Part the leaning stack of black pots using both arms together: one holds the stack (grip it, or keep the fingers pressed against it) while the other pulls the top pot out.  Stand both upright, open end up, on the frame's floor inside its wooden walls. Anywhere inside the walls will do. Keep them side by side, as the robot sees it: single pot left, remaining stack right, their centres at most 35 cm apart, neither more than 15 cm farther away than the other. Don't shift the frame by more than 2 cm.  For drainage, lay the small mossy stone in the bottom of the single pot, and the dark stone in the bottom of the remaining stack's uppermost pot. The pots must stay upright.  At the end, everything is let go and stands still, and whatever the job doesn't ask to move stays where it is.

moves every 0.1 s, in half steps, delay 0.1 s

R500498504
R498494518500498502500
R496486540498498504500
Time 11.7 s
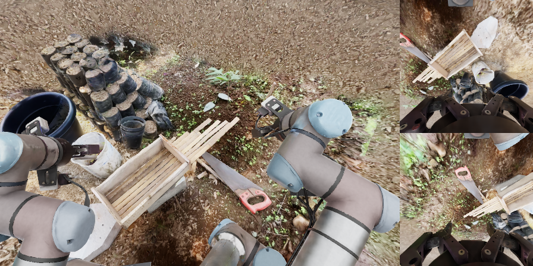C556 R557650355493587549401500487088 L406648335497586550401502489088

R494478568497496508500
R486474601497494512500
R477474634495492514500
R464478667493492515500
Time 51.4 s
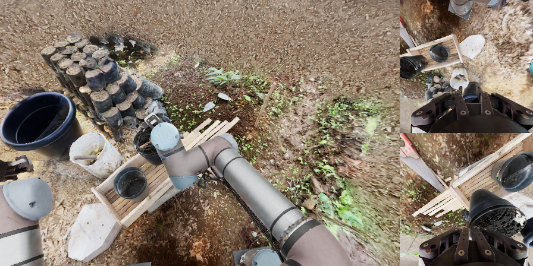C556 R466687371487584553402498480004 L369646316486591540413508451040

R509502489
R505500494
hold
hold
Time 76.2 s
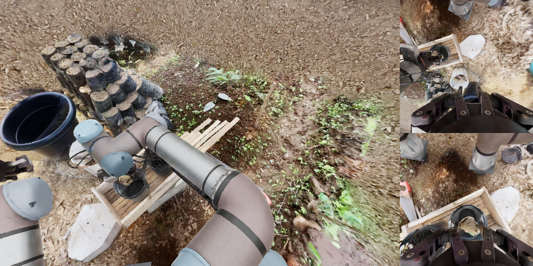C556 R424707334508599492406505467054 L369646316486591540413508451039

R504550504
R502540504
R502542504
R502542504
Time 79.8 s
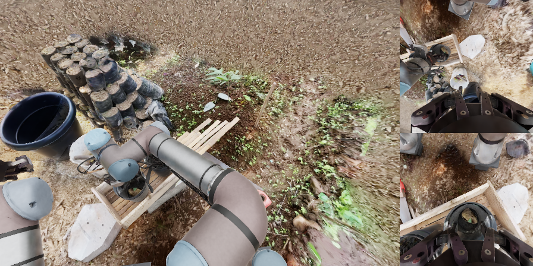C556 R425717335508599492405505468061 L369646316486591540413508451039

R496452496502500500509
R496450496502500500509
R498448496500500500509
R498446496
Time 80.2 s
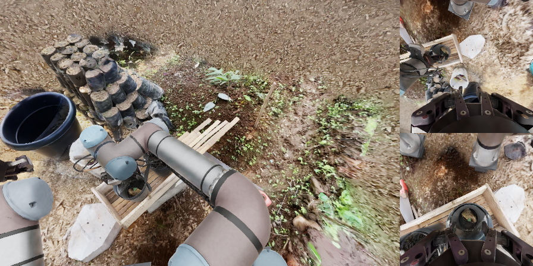C556 R424712335508599492405505468070 L369646316486591540413508451039

R498448496
R498460498
R498472498
R498482498
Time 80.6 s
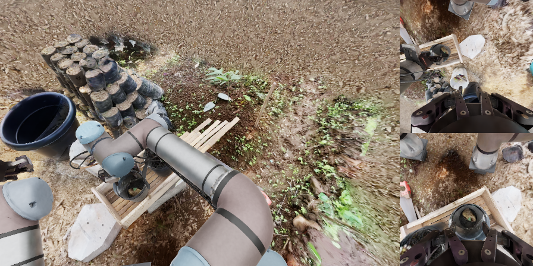C556 R424707335508599492405505468070 L369646316486591540413508451039

R498488498
R498492500
R498496500
hold
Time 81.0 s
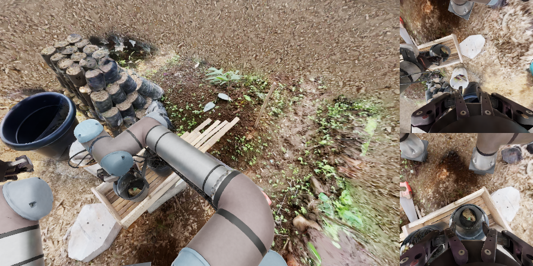C556 R424705335508599492405505468070 L369646316486591540413508451039

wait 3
R511504513500506500500
R541504550498522502500
R591504601495544506500
R646502653491568509500
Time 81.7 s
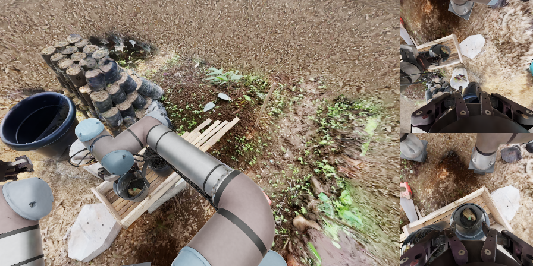C556 R426705338507599492404504472070 L369646316486591540413508451039

R701500690489590513500
R670500657491574511500
R700500662489584513500
R718500655489588515500
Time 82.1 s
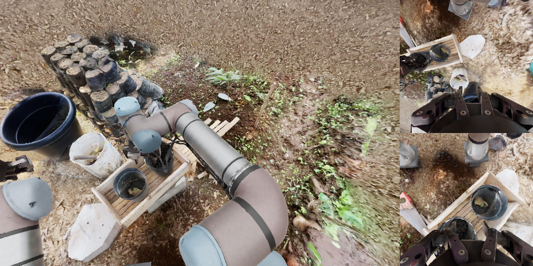C556 R447705358499599487400499505070 L369646316486591540413508451039

R677500619491570511500
R688500612493574513500
R674500593493568511500
R650500575495558510500
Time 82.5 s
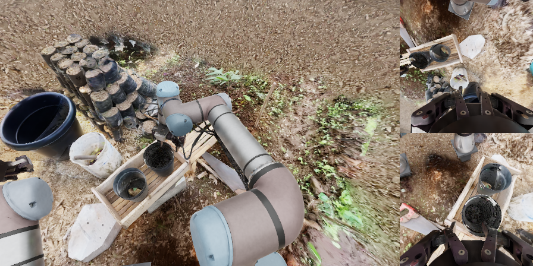C556 R470705374489598485407495536070 L369646316486591540413508451039

R608500550495540508500
R567500531498526504500
R537500516498514502500
R518500506500506500500
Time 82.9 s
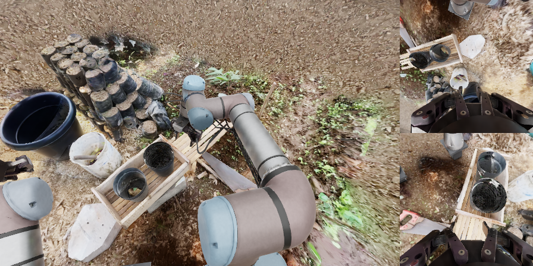C556 R482705380483598486414493551070 L369646316486591540413508451039

R508502503
R504502500
hold
hold
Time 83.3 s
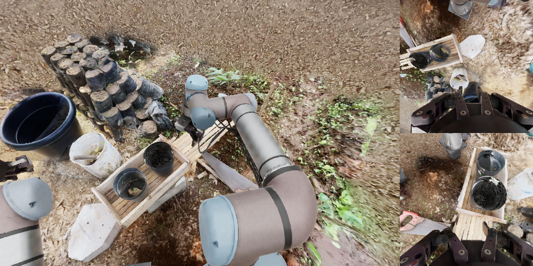C556 R483705380483598486415493552070 L369646316486591540413508451039

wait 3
R506500503498502502500
R523504510498508502500
R550512521498520504500
R585520532497532506500
R622530544497546510500
R660536551495560512500
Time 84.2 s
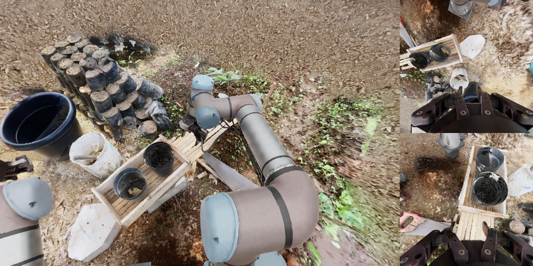C556 R491707383481597487420492559070 L369646316486591540413508451039

R696544553495572516500
R728550550494584518500
R758554539494594520500
R705542526496576516500
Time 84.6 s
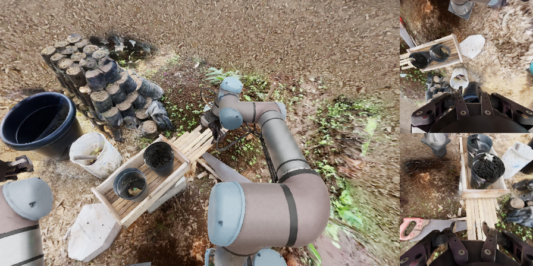C556 R515713389471595492443489581070 L369646316486591540413508451039

R720546513496582518500
R737548496498588520500
R769554479498602522500
R717542478500582518500
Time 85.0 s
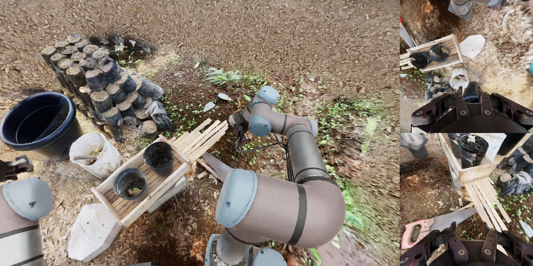C556 R543718391463593503476488596070 L369646316486591540413508451039

R731544460500590520500
R739544440502596522500
R690534448502578518500
R706538427504588520500
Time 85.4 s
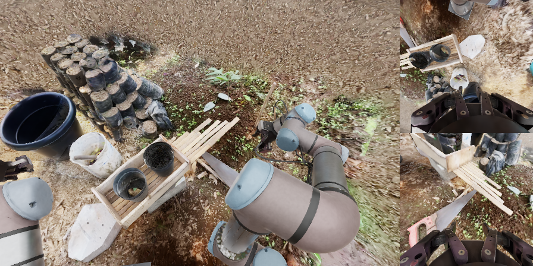C556 R571724386459590518515487598070 L369646316486591540413508451039

R714538408506596523500
R730542383507606527500
R680532403506586521500
R677532388508590521500
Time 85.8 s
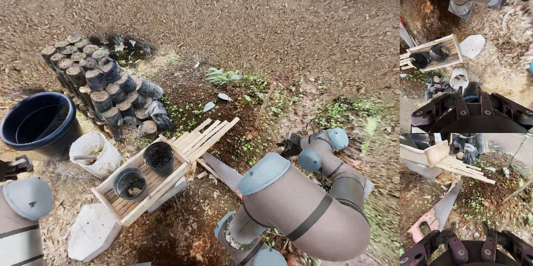C556 R597728375462585536552488584070 L369646316486591540413508451039

R671530376510592521500
R672530360512598523500
R669530347516600524500
R655526344516598522500
